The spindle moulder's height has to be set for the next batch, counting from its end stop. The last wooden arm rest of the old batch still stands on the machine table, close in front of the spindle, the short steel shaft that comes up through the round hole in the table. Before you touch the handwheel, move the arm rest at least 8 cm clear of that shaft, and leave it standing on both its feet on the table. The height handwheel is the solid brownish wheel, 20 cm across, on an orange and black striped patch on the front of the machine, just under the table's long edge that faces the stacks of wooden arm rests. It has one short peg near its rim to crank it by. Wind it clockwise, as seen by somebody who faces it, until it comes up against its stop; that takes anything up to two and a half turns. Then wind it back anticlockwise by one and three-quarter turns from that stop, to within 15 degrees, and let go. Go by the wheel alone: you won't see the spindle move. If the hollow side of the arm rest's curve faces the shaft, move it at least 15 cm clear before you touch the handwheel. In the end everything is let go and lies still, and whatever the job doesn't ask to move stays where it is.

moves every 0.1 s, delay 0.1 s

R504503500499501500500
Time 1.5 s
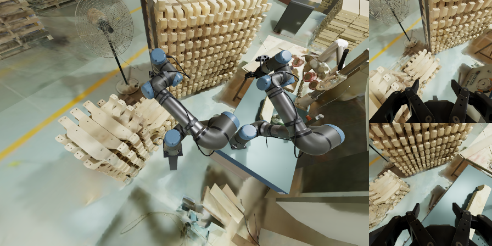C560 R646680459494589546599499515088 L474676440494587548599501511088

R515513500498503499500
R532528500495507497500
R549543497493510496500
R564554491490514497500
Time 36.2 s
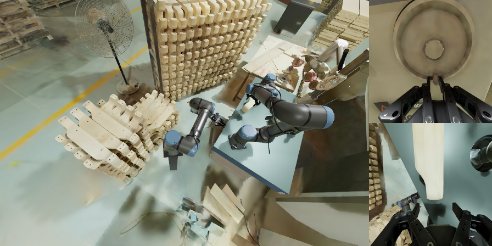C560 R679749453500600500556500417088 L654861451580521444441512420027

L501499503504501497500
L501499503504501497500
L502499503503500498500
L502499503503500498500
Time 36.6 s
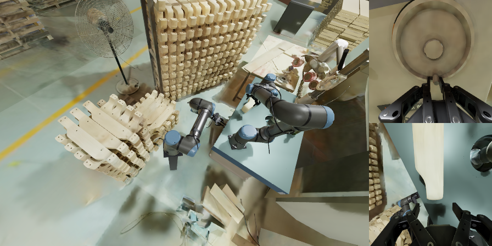C560 R679749453500600500556500417088 L654861452580521444441517421027

L502499503503500498500
L501500502503501497500
L502500503503501498500
L502500503503501498500
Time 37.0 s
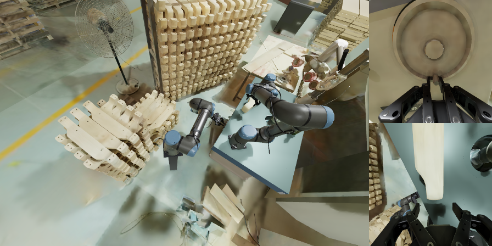C560 R679749453500600500556500417088 L655861453581520444441522422027

L502499502503501498500
L501499502503501498500
L501499502503501498500
L501499502503500498500
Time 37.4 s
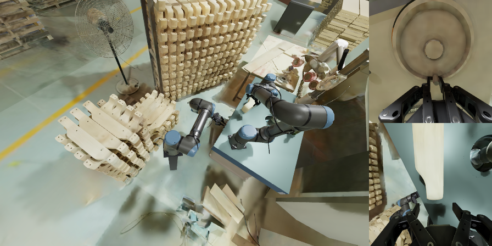C560 R679749453500600500556500417088 L655861454580521444440526424027

L501500502
hold
hold
hold
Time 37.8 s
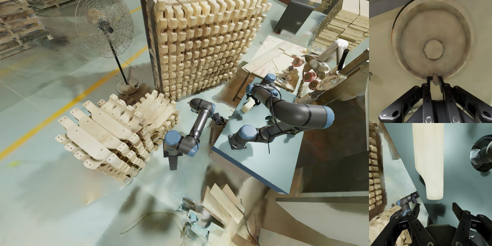C560 R679749453500600500556500417088 L655861454581521445441528424027

hold
L501499502502501499500
L502498504504501497500
L503498505506502496500
L503498504506502496500
L503498504506502496500
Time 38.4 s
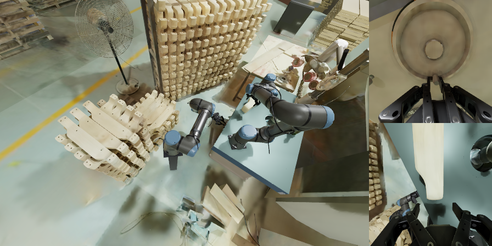C560 R679749453500600500556500417088 L656860456580521444441535428027

L503498504506501496500
L503497505507501495500
L503497504507502495500
L503497504507502495500
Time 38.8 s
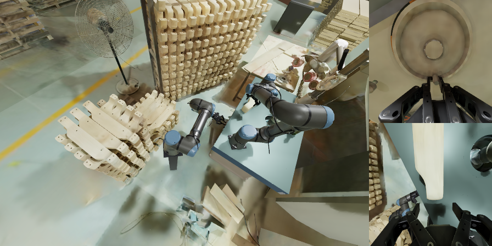C560 R679749453500600500556500417088 L657859457581521445442544431027

L503497504506502496500
L503497504506501496500
L503497505506501496500
L503497504506501495500
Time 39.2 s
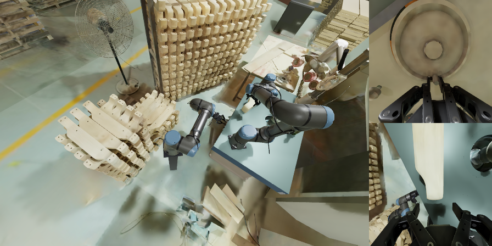C560 R679749453500600500556500417088 L658858458581521445443551436027

L503496504506502495500
L503496504506502496500
L503496504507502496500
L503496504507502496500
